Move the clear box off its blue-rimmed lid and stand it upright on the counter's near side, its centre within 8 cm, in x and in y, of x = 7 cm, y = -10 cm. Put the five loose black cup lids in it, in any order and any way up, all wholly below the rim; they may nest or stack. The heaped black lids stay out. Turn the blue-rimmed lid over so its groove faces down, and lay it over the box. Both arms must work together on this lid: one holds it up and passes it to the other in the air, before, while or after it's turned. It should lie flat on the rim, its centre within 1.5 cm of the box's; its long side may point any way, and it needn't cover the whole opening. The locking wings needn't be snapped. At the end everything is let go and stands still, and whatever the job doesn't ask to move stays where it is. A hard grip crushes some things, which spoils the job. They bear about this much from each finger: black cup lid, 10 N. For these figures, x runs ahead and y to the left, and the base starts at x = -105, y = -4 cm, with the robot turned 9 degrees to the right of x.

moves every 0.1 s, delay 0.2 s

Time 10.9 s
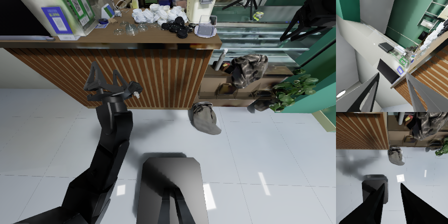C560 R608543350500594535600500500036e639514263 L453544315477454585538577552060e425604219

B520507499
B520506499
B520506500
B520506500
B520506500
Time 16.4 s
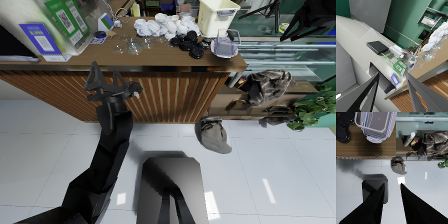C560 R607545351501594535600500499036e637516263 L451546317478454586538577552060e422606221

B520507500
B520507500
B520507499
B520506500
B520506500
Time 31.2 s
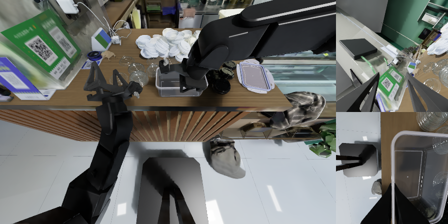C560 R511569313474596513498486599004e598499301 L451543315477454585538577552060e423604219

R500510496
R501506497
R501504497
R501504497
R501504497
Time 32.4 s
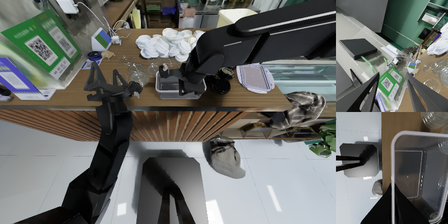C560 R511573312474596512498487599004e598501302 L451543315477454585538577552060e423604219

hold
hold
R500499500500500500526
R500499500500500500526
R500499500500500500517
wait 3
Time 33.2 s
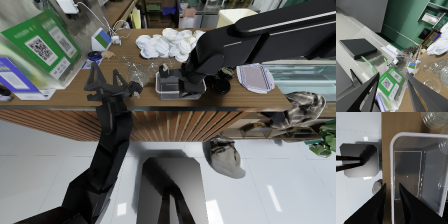C560 R511573312474596512498487599029e598501302 L451543315477454585538577552060e423604219

hold
R500488500
R500477500
R501467504500503501500
R501459511502504502500
R504471515500511502507
R507482521499519503507
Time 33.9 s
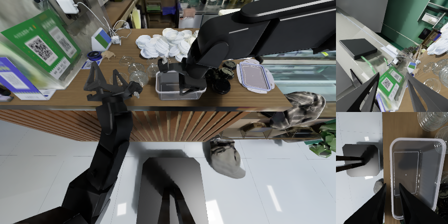C560 R511566311474596511499489599029e598498301 L451543315477454585538577552060e423604219

R509491524497520503510e510505496
R509493524497520503507e509507497
R510496527496521503509
R511497527496520503506
R512495532497521503509
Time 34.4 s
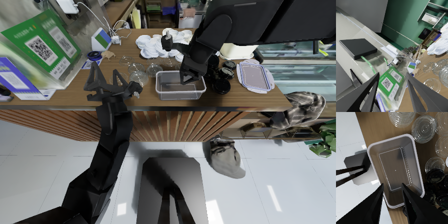C560 R513561320475596515528492596042e600497299 L451543315477454585538577552060e423604219

R513496531497521503506
R513496532497521503509
R512497531496520503506
R511497531496521503509
R510496531496521503506
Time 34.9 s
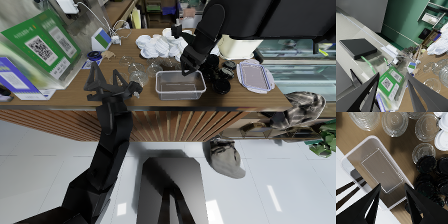C560 R518561334477596519559498581055e601499300 L451543315477454585538577552060e423604219

R508496529497519503509
R506496529497519503506
R505497528496519503509
R505497530496519504507
R505497529497519504515
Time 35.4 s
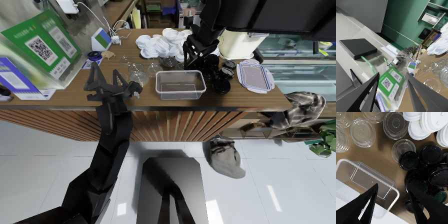C560 R524561348481596521584505554068e599500301 L451543315477454585538577552060e423604219

R507498528497520503512
R505500524496519503506
R503503521497519504500
R501508514498511503500
R500511506498503502500
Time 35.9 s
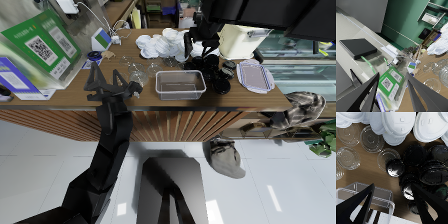C560 R529562360485597521597510522084e595503304 L451543315477454585538577552060e423604219

R500510504e500512502
R500508503e500511502
R499506503
R499503503
R500502504
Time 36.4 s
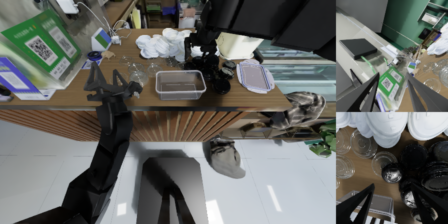C560 R530569363485597520598512516084e594508305 L451543315477454585538577552060e423604219

R500503504
R501503504
R500500504
R500498503
R499496503
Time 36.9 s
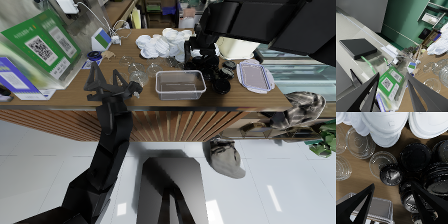C560 R530572363484597520598513516084e594510305 L451543315477454585538577552060e423604219

R499496503
R499496503
R499496503
R499497502
R498497501
R498498500
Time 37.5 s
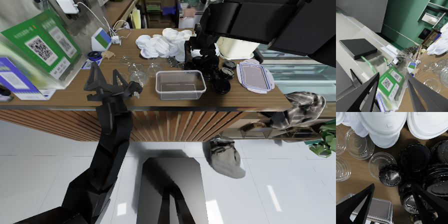C560 R530572364484597520598513515084e593510305 L451543315477454585538577552060e423604219

R499498500
hold
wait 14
R500501501500502501500
R500504502500504503500
R499508501498504503500
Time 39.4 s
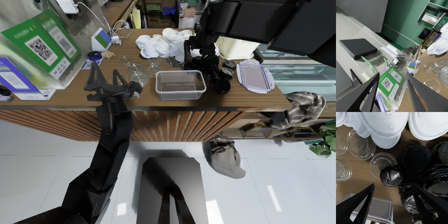C560 R530571364484597521598513515084e593511306 L451543315477454585538577552060e423604219

R499512500498503503500
R499511501498502502500
R498510499
R498509500
R496509499
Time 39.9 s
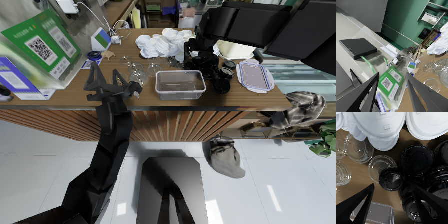C560 R530575365482596522598516511084e593514306 L451543315477454585538577552060e423604219

R495509498
R495509498
R496508499
R496509499
R497508499
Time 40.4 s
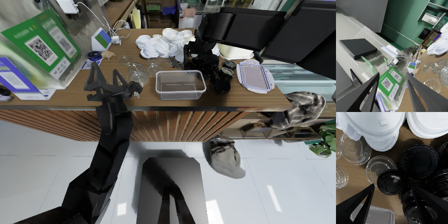C560 R529578366482596522598516511084e593516306 L451543315477454585538577552060e423604219

R497508498
R496507499
R496507499
R497505498
R498504498
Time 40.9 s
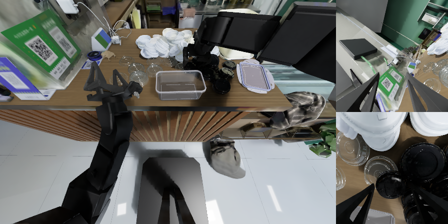C560 R529580366481596522598517511084e592517306 L451543315477454585538577552060e423604219

R498503498
R498503498
R498503498
R498503498
R498502499
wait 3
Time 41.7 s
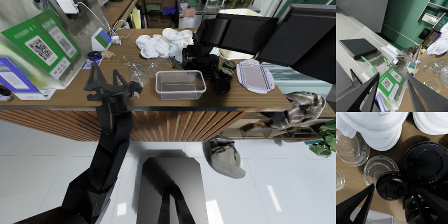C560 R528581366481596521598517511084e592518307 L451543315477454585538577552060e423604219

hold
hold
hold
R500499499500500500494
R500499499500500500494
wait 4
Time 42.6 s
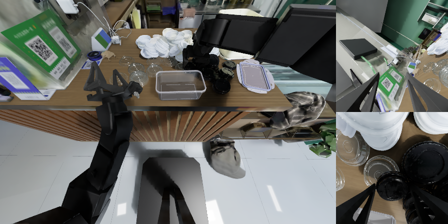C560 R528581366481596521598517511078e592518307 L451543315477454585538577552060e423604219

R500499500500500500493
R500499500500500500493
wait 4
R502490499
R504481498
R505469498
R506459499
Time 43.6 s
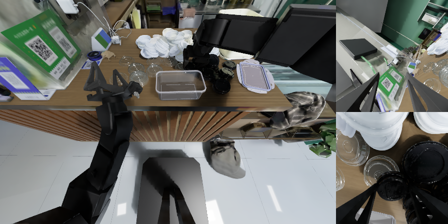C560 R528581365481596520598517510073e592517307 L451543315477454585538577552060e423604219

R508469502
R507484502
R505494500
R504496499
R504495500
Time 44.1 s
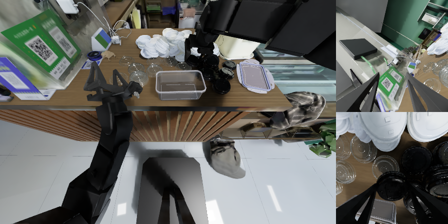C560 R528571365481596521598517511073e593511306 L451543315477454585538577552060e423604219

R504496500
R502496501
R501497500
R500497500
R500498500
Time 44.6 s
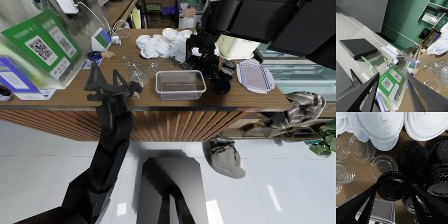C560 R530571365481596521598517511073e594511305 L451543315477454585538577552060e423604219

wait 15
R497485498499498499500
R494472497499496498500
R487469488500495498500
R481479476499495497500
R478490468498493497500
R476497466498492497500
R475497465498492497500
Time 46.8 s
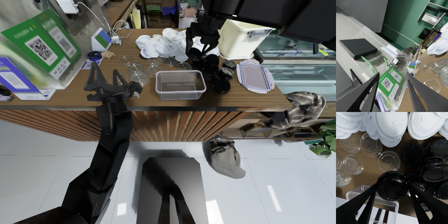C560 R527561359483597518598515513073e594504305 L451543315477454585538577552060e423604219

R474499464498492497500
R474500463498492497500
R475500462498493497500
R477498466499493497500
R477499466499491497500
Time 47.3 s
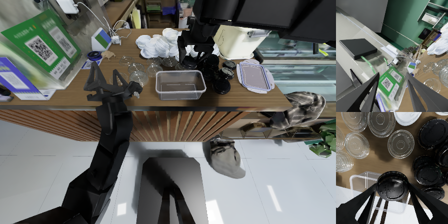C560 R519561343485598513597512520073e591503305 L451543315477454585538577552060e423604219

R478500466498491497500
R481512472498493497500
R484522479499494498500
R490530487499496498500
R495533491498498498500
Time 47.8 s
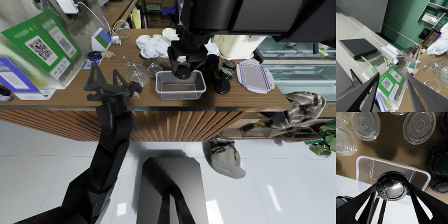C560 R511562330488599510596509528073e586503307 L451543315477454585538577552060e423604219

R496525496
R495519498
R495516499
R496514499
R496512499
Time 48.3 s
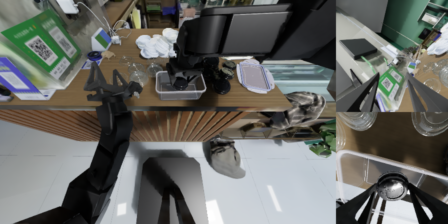C560 R511574327489599508595508529073e585511309 L451543315477454585538577552060e423604219

R496511500
R496511500
R496510500
R496508500
R496508501
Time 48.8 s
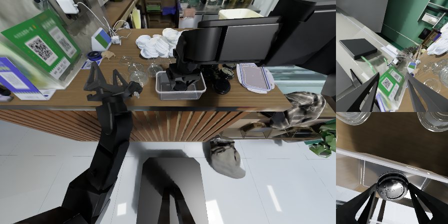C560 R511578327489599508595508530073e584514309 L451543315477454585538577552060e423604219

R496507501
R496505501
R496503502
R496503502
R497502501
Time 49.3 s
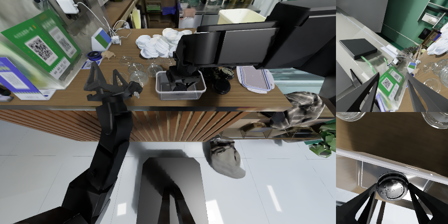C560 R511580326489599508595508530073e584515309 L451543315477454585538577552060e423604219

hold
hold
hold
hold
hold
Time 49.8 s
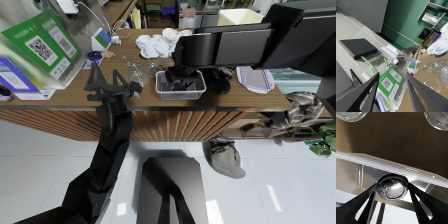C560 R510581327490599508595508530073e583516310 L451543315477454585538577552060e423604219

R500499500500500500512
R500499500500500500512
R500499500500500500507
hold
hold
hold
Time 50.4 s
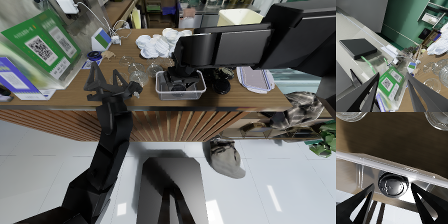C560 R510581327490599508595508530084e583515310 L451543315477454585538577552060e423604219

R500488500
R500477500
R499462501
R498452501
R505453501
R513458499502498500500
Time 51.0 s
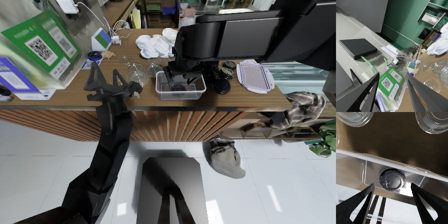C560 R510573327491599507595507529084e584510309 L451543315477454585538577552060e423604219

R528474498503499499505
R540487500504500499505
R538497498503500498500
R538499498503499498500
R537497498503498498500
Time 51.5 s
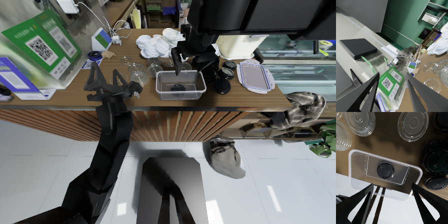C560 R519561329492599511595505530088e592499304 L451543315477454585538577552060e423604219

R544495500504501498500
R530495498
R528496496502499499511
R532497497503498499511
R544497499503501498506
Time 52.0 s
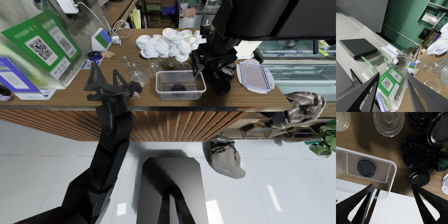C560 R535562330494599515595501531090e605498297 L451543315477454585538577552060e423604219

R532496499
R528498497502500499500
R530500497503498499500
R538501496503501498500e526495474
R530499497503501499500e520494478
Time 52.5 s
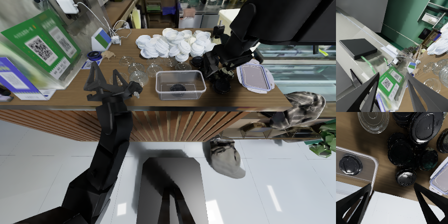C560 R549563331497598519594497533098e614497289 L451543315477454585538577552060e423604219

R516503495
R510509495
R507511493
R507511492
R506508493
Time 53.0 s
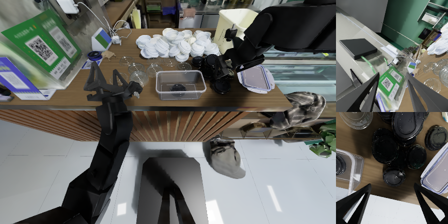C560 R559566332498597523595494532098e621498283 L451543315477454585538577552060e423604219

R506506493
R505506493
R506506493
R505507493
R505504493
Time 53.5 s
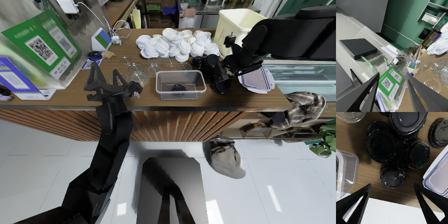C560 R560570331498597523595494532098e622500283 L451543315477454585538577552060e423604219

R504501494
R503499495
R503498495
R503498495
R503498495
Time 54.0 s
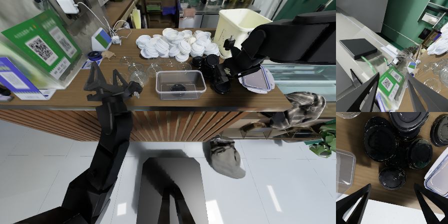C560 R561572331498597523594494532098e622501282 L451543315477454585538577552060e423604219

R502498496
R500498497
R500498499
hold
hold
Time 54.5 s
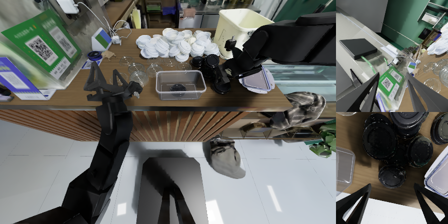C560 R561572329498597522594495532098e623501282 L451543315477454585538577552060e423604219

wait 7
R499501500501505500500
R498504500501510501500
R494508498499508502500
R490509498499505502500
R489507500
R490507500
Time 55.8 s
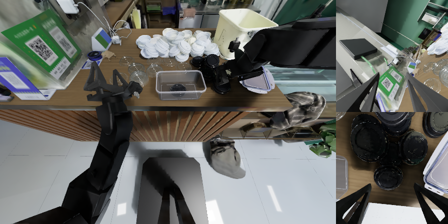C560 R564574330501597525598494519098e623503282 L451543315477454585538577552060e423604219

R492507500
R493507501
R494507502
R494507503
R495506504
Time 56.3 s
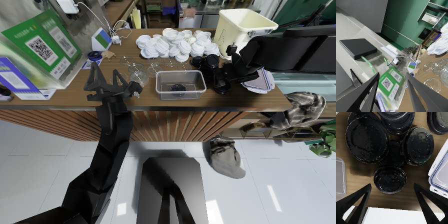C560 R563578330500597525598495518098e622506284 L451543315477454585538577552060e423604219

R495506505
R496506505
R496506504
R496505505
R496504505
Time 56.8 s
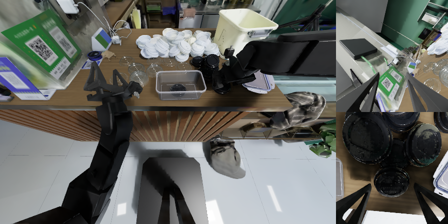C560 R562580330500597524598496519098e622507284 L451543315477454585538577552060e423604219

R496503505
R497502504
R497501504
R497500504
R497500504
R497500504
R497501503
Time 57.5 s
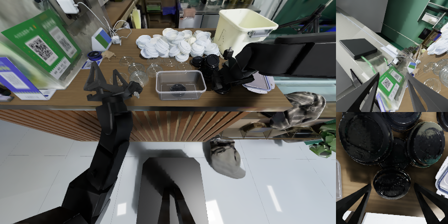C560 R562581330500597524598496519098e622508285 L451543315477454585538577552060e423604219

R498500502
hold
hold
hold
hold
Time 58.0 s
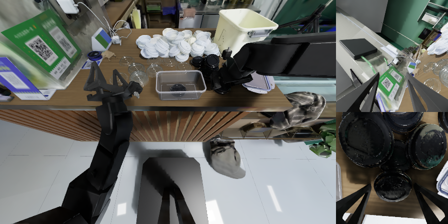C560 R561582331500597524598495519098e621508286 L451543315477454585538577552060e423604219

R500499500500500500488
R500499500500500500488
R500499500500500500494
hold
hold
hold
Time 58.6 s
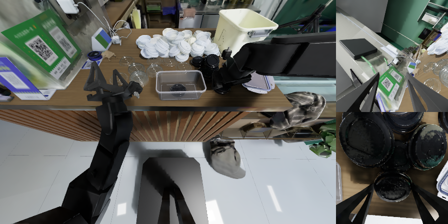C560 R561582331500597524598495519086e621508286 L451543315477454585538577552060e423604219

R500499500500500500494
R500499500500500500494
hold
hold
hold
hold
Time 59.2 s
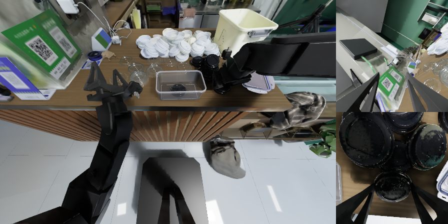C560 R561582331500597524598495519082e621508286 L451543315477454585538577552060e423604219

R500490498
R500481495
R499469494
R498462492
R498474493
R501488495
R503497494
